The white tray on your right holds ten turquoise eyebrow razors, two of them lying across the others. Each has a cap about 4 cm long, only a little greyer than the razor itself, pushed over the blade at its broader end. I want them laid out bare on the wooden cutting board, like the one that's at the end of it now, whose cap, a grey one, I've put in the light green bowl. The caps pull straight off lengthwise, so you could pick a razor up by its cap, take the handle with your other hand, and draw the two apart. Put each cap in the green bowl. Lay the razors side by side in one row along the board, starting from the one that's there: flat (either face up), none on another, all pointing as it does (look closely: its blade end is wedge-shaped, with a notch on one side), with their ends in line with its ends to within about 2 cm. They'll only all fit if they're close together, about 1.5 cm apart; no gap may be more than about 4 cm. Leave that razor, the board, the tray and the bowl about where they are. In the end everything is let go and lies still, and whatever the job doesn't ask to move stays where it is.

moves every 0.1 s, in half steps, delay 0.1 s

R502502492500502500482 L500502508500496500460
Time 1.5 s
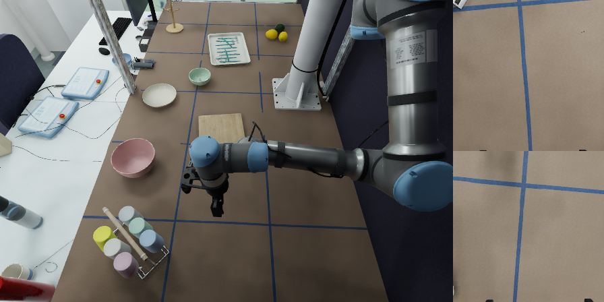C555 R501694733508599511494490599088 L498697332512599499511500599088

R501506486500506500482 L501504516500492498460
R506520448498520502482 L500514556500470496460
R509534412496534502490 L500524594500448492490
R515556359494552504491 L500536648502418488460
R519570319494568506500 L500548692503394484470
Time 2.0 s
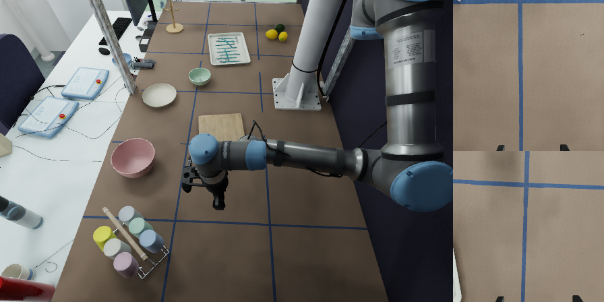C555 R502696728508599510502490600069 L498699337514599500500500600052

R524582289494578508500 L499556724507378482479
R527590269494586508500 L499560740509368480479
R523570319494568506500 L502548694507396484492
R523572315494570508500 L502548696509394486500
R517550367496550506500 L502538656510416488500
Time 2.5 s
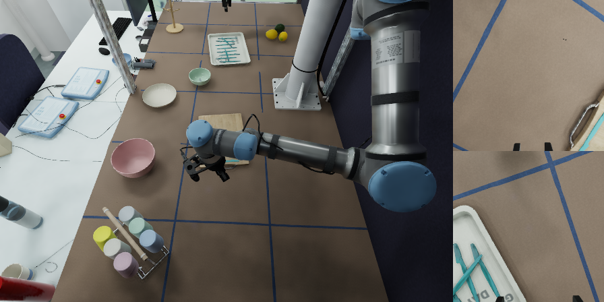C555 R504708699507600504539494592070 L498706366518598512447499585027

R518558349496556506500 L502540662510412488500
R514542387498542504500 L503532632510428490500
R517554359498552506500 L502536644512422492500
R512542391498540504500 L503530622510434494500
R514554357498552506500 L501536640512424494500
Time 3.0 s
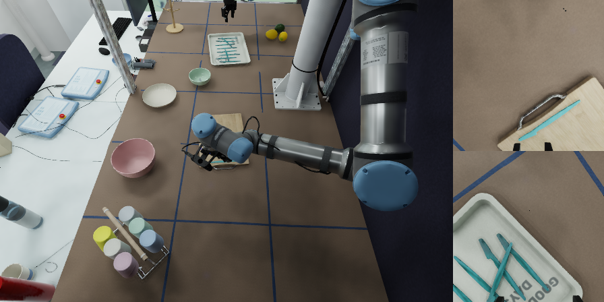C555 R507716678505600501563496578070 L498712389515596524416500554027

R512540389498540506500 L501530618510434496500
R513546375500546506500 L499532626512430496500
R513550367500548506500 L499532630512428498500
R511542383500542506500 L500526608510442498500
R510536404500534506500 L501520584508454498500
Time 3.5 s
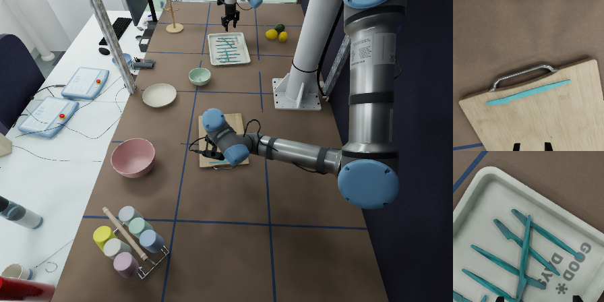C555 R509723660502600500579498561070 L497717408507594533402500520027

R507522434498522504500 L500512554506472498500
R504512460498514502500 L501506532504484500500
R501506478498508502500 L501504518502492500500
R500502488 L500502510
R500500494 L500500506
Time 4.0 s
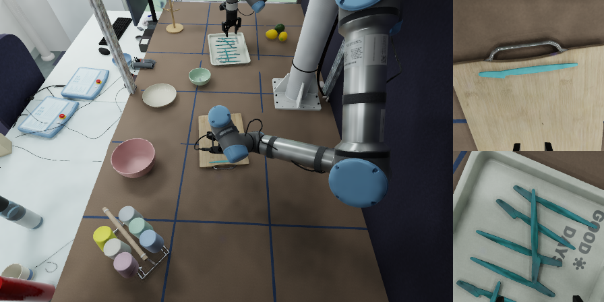C555 R510727650500600500586500550070 L497719416502593537400500505027

hold
hold
hold
hold
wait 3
R500506502502498500460
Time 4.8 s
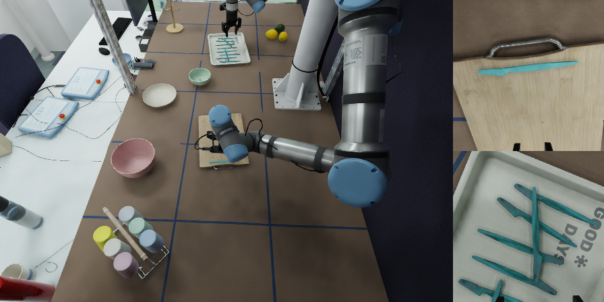C555 R510727650500600500587501550070 L497719417501593537400500504027

R500514502502498498460
R498542504502498498460
R498570508
R498594510500498500462
R498610510500498500476
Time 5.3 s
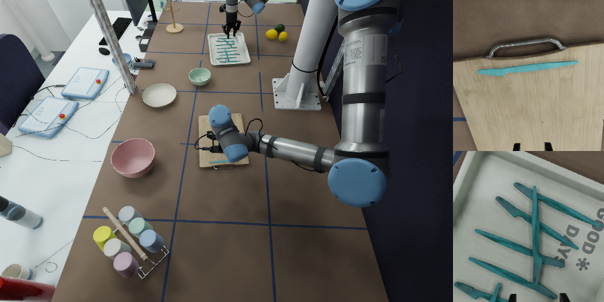C555 R510731650500600500586500551039 L497719417501593537400500504027

R498596510500498500490
R498580508500500500492
R498556506
R498536504
R500522502
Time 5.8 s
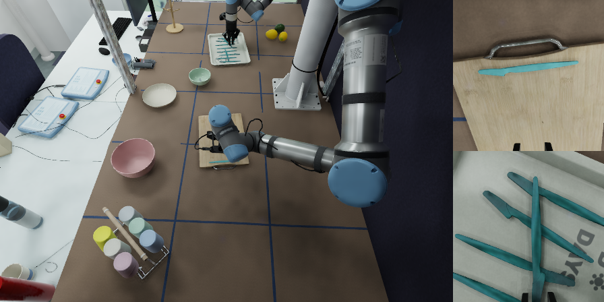C555 R509744651500600500586500551022 L497719417502593537400500504027

R500512500
R500506500
R500504500
hold
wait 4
R500500500500498500478
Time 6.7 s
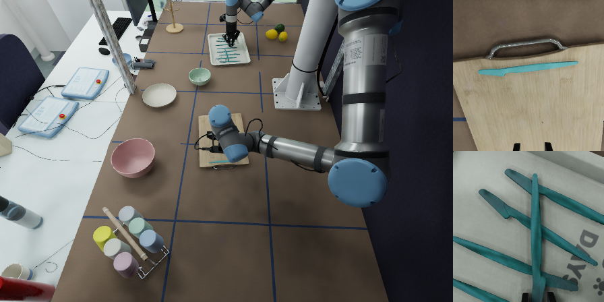C555 R509746651500600500586500551022 L497719417502593537400500504027

R500500500500496500478
R500500500500496500478
hold
R500488500500498500487
R500478500500500500490
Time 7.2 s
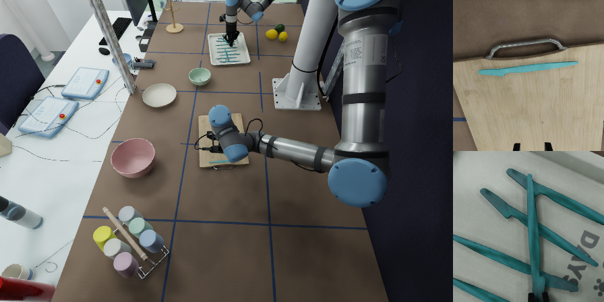C555 R509746651500600500585500552010 L497719417502593537400500504027

R500440500500500500490 L500492500
R500402500500500500490 L500486502
R499388482500488500490 L501486524
R499384464500474500490 L504488548
R495412418500444500490 L506492602
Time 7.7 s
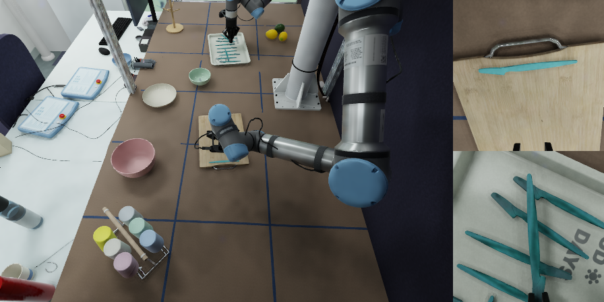C555 R509736650500600500584500554010 L497718417501593537400500504027

R491440378500416500490 L508496652
R488464338500390500490 L510498698500498500500
R487482310500370500490 L511498728
R486490294500360500490 L512498748
R488494284500354500490 L514498760502496500500
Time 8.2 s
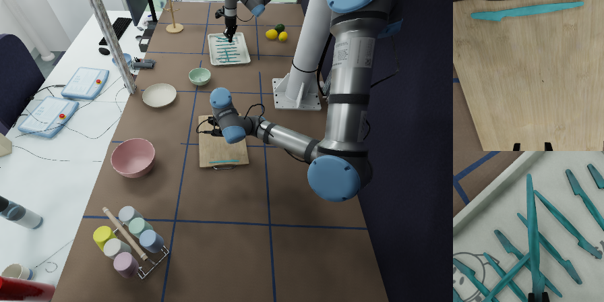C555 R508728632500600500552500586010 L498717440501593537400500503027

R487496280500352500490 L516498764
R487498278500350500490 L516498768
R487498278500350500490 L516498768
R485498278500348500490 L516498768500498500500
R485498278500348500490 L516498760
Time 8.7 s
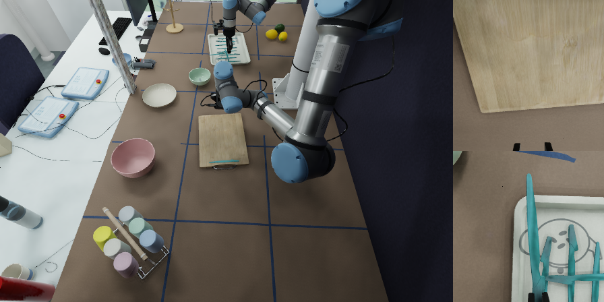C555 R505727599500600500476500597010 L499717479500593537400500502027

R485498278500348500490 L516498750500496500500
R485498278500350500490 L514498710
R487498280500350500490 L513498670
R488498300500364500490 L511500616
R489498318500378500490 L507500572
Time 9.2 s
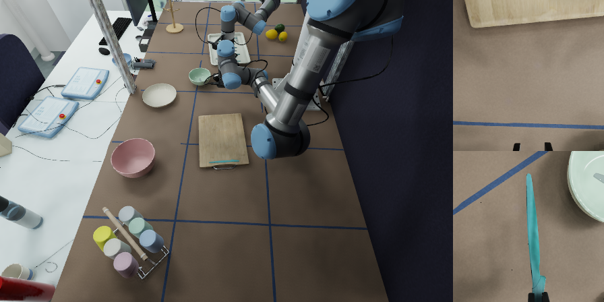C555 R503727566500600500414500551010 L501717513500593537400500500027

R493498364500408500490 L506500540
R494498404500436500490 L505500522
R498500442500462500490 L504500512
R499500468502480500490 L504500506
R499500484502490500490 L502500504
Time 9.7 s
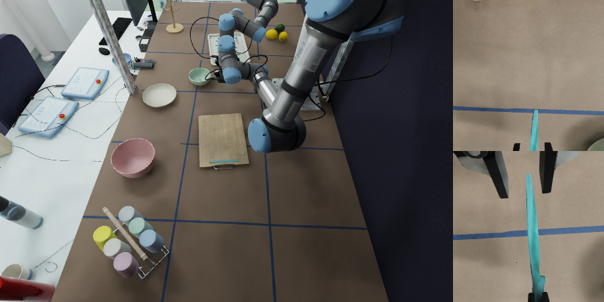C555 R502727546500600500400500507010 L501717520500593537400500500027

R500500494
hold
hold
hold
hold
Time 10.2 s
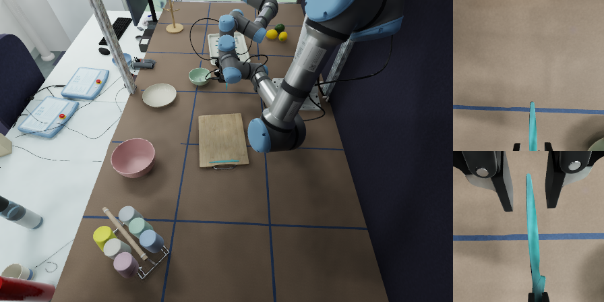C555 R502727545500600500400500504010 L502717520500593537400500500027

hold
L500504500
L500508502
L498522508
L499536514500498500500
L499548522
L497554526500496500500
L499546522
L499536518
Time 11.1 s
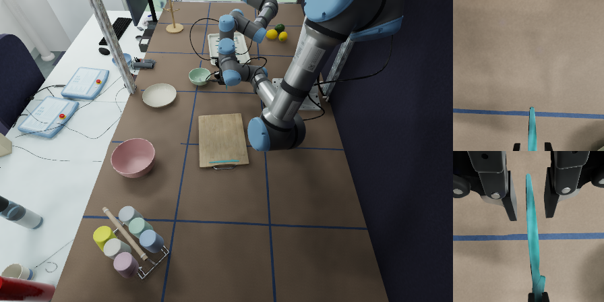C555 R502727545500600501400500504010 L501723522500593537400500499027

L498522512
L498514508
L500506506
L500502504
hold
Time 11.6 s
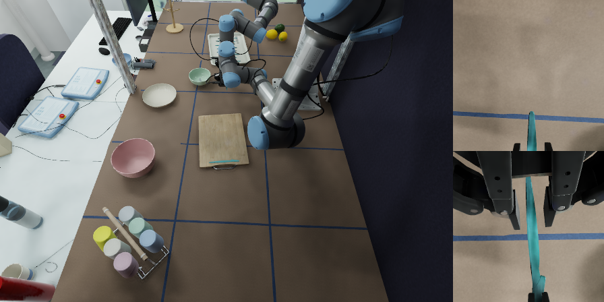C555 R502727545500600500400500504010 L501726524499593537400500498027

L500500502500498500473
L500500502500498500473
L500500502500498500473
hold
L500500498500498500488
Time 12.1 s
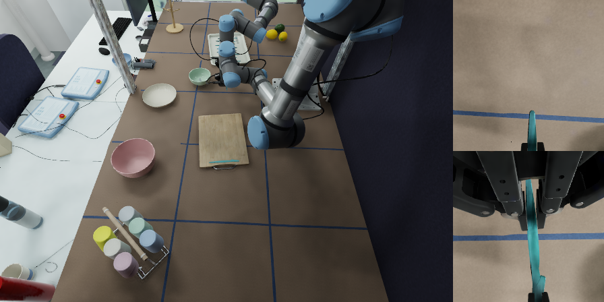C555 R502727545500600500400500504010 L501726524499593537400500498010

L500500498500500500492
R500500510 L500500488500500500492
R501500520 L499500478500500500492
R499500532 L501500466
R498500542 L500500456
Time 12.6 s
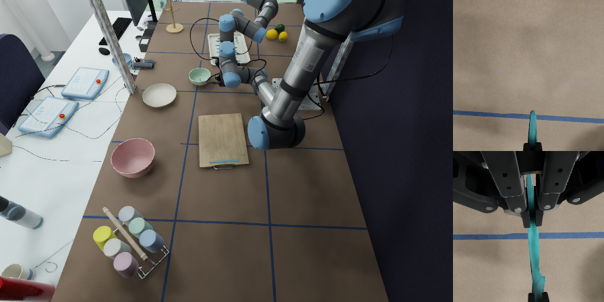C555 R502727546500600500400500504010 L502726523499593537400500497008

R492498540 L498498450500504500492
R489498536 L498498448500506500492
R459498530 L495498416500524500492
R429498523 L490498388500538500492
R373500523 L486498338500562500492
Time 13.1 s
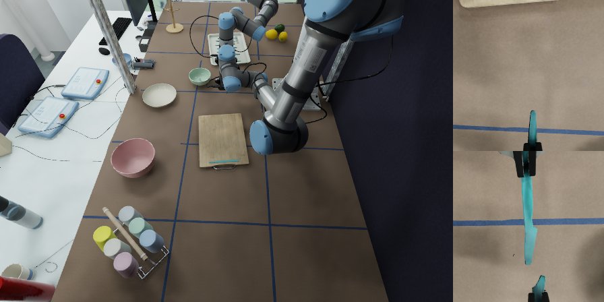C555 R500727551500600500400500504010 L502727516500593537400500501008

R325500525 L482498301500578500492
R291514524 L481496269500592500492
R271528527 L480496251502600500492
R293560524 L480496241502604500492
R319586521 L480496235502606500492
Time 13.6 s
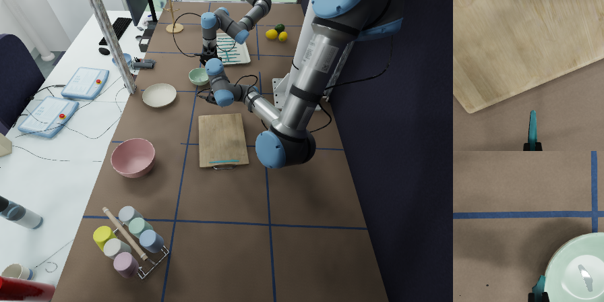C555 R476729555500600501400500504010 L499727486515593533409500541008

R373580517 L480496233502606498492
R416566511 L480496233502608498492
R452542508 L479516231502608498492
R474522503 L479538227502610498493
R486510501 L482546237502606498493
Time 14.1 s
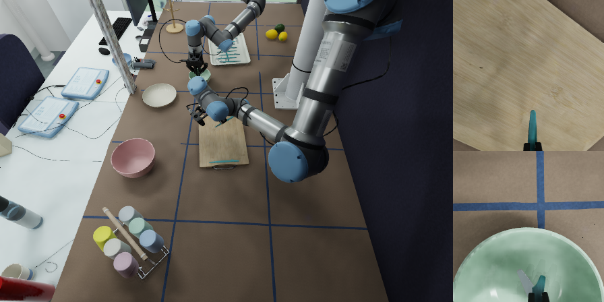C555 R458740557500600501400500504010 L496727448530593521442500582007

R490502500 L482550243502602498493
R494500498 L486540288502582498493
R494498498 L490526336500564498493
R496498498 L494514394500540498500
R496498500 L498506438500522498500
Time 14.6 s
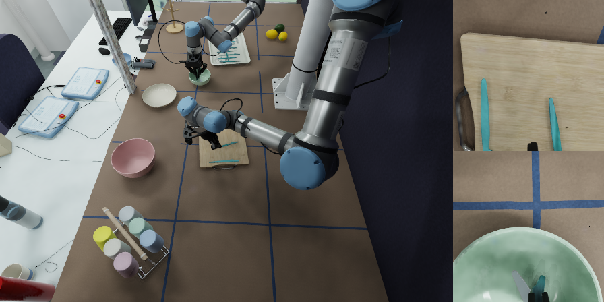C555 R456741557500600501400500504010 L493734416536593506485500599000

R500500500 L500500500500500500500
R500500500 L500500500500500500500
L500500506
L500500504
hold
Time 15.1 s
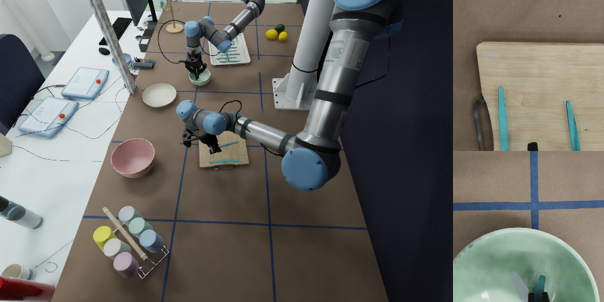C555 R456741557500600500400500504010 L493734412537593503490500599000

hold
hold
L500500504500498502522
L502500506500498504522
L505502520499490514522
L507506532497482526522
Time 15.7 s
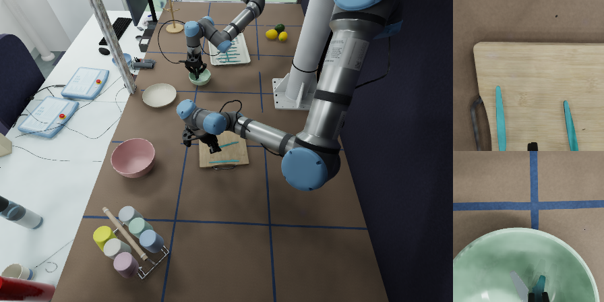C555 R456741557500600500400500504010 L493734413536593504490500599007

L510510550494472540508
L511512566490462550500
L511510570488460553500
L511508570488460553500
L508506554492470540500
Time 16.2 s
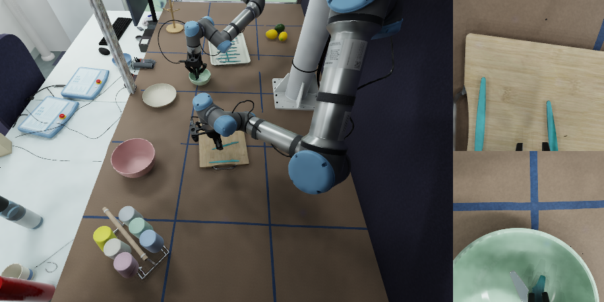C555 R456741557500600500400500504010 L494736420516599503476501597022

L508504540493478530500
L505502524497486518500
L502500512498492510500
L502500506498496506500
hold
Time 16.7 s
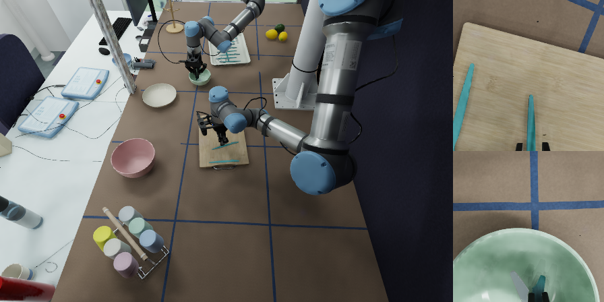C555 R456741557500600500400500504010 L495736426501600501466500594022

hold
hold
hold
hold
hold
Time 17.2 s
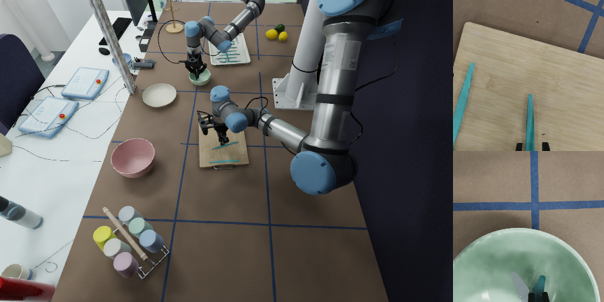C555 R456741557500600500400500504010 L495736426500600500465500594022

hold
L496508496
L494516496
L490532492500504498500
L488544492
L490540494
L492532496
L496522500
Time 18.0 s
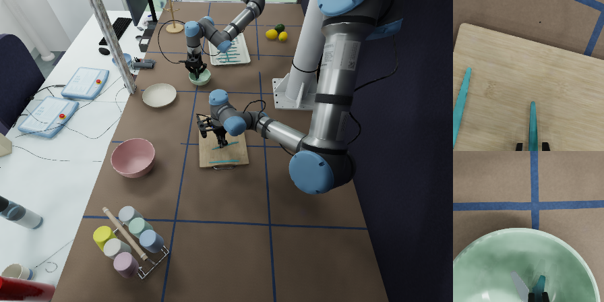C555 R456741557500600500400500504010 L494741425500600500466500594022

L498514500
L498508502
L498504502
hold
hold
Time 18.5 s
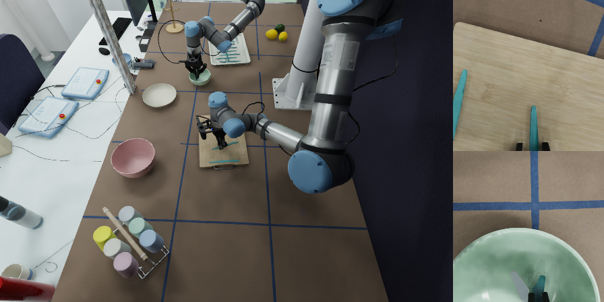C555 R456741557500600500400500504010 L494743425500600500467500594022

hold
L500500502500500500478
L500500500500500500478
L500500500500500500478
hold
L500500500500500500492
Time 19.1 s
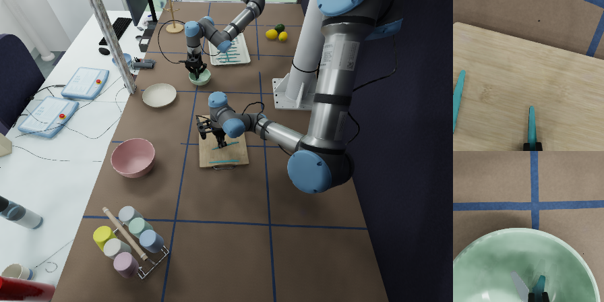C555 R456741557500600500400500504010 L494743425500600500467500594008

L502494496500500500493
L502492494
L502494494
L500494494
L500496494
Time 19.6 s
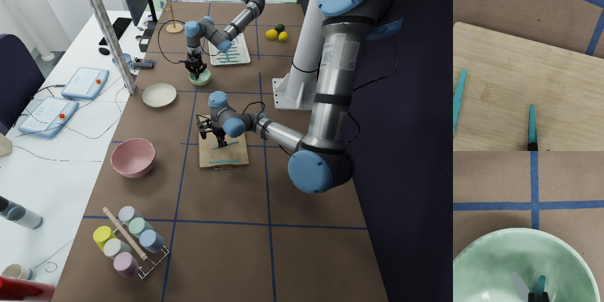C555 R456741557500600500400500504010 L494742425500600500467500594000

L500496496
L500496496
L500496496
L498498496
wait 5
L502500500500500500522
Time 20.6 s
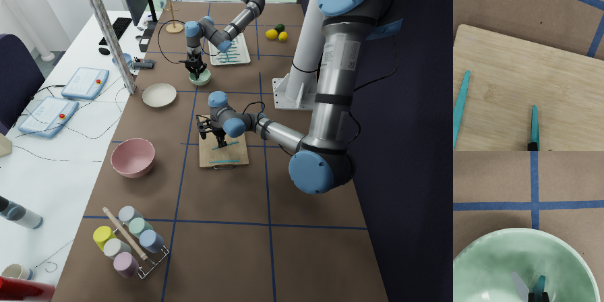C555 R456741557500600500400500504010 L494742424500600500467500594000

L502500500500500500522
L502500500500500500522
L500500500500500500522
L500500502500500500508
hold
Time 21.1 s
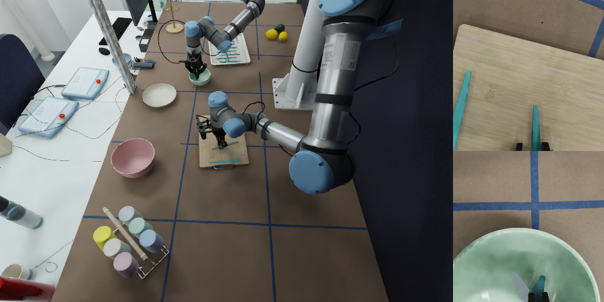C555 R456741557500600500400500504010 L494742424500600500467500594022

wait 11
L500502500
L500504502
L500506502
L500510504
L500512504
L500510504
L500508502
L500506502
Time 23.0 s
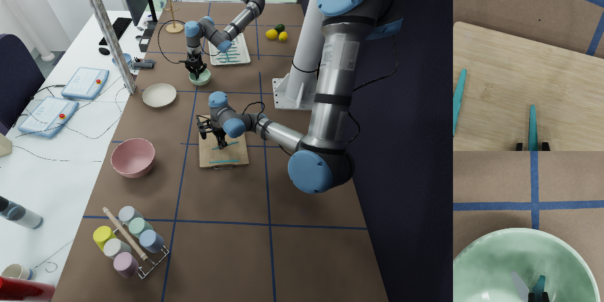C555 R456741557500600500400500504010 L494743425500600500467500594022

hold
hold
hold
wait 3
L500500500500500500478
L500500498500500500478
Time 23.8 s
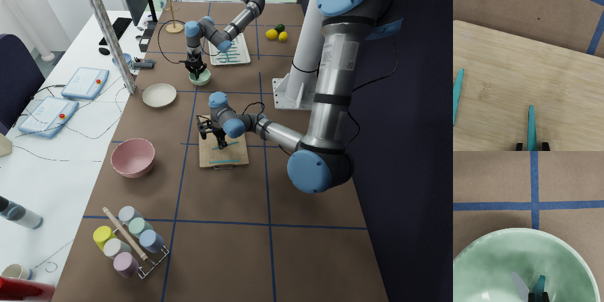C555 R456741557500600500400500504010 L494743425500600500467500594022

L500500498500500500478
hold
L500498498500498500491
L500498498500498500491
L500498498500498500491
hold
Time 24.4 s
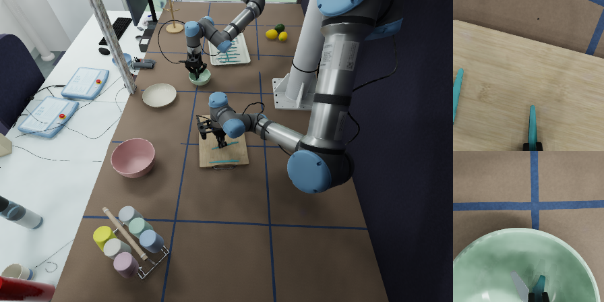C555 R456741557500600500400500504010 L494743425500600500467500594009

L500486498
L500472498
L498462494500504500491
L498456490500506500491
L492466458500524500491
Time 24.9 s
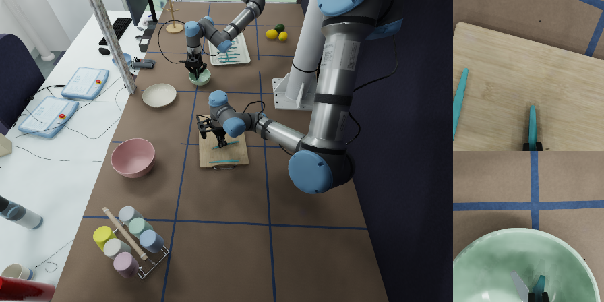C555 R456741557500600500400500504010 L494741425500600500466500594009

L489476426500538500491
L486486410500546500491
L486492404500550500491
L489496428500538500491
L492500450500526500491
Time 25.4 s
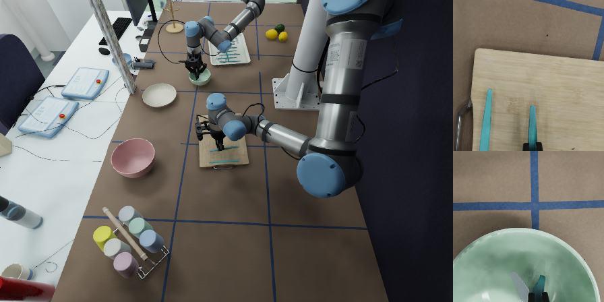C555 R456741557500600500400500504010 L492737415500600500484500599009

L495500472500514500491
L497500486500506500491
L498500494
hold
hold
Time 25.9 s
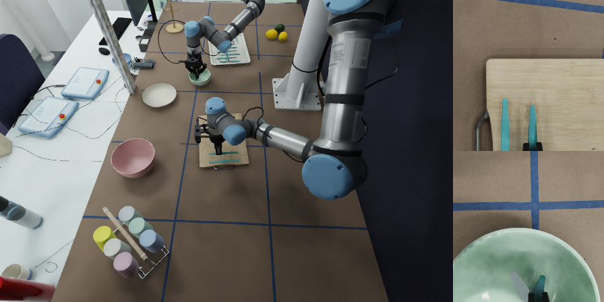C555 R456741557500600500400500504010 L492737411500600500492500600009

hold
hold
hold
R500500500500500500514 L500502500
R500500500500500500512
R500498500500500500512 L500508502
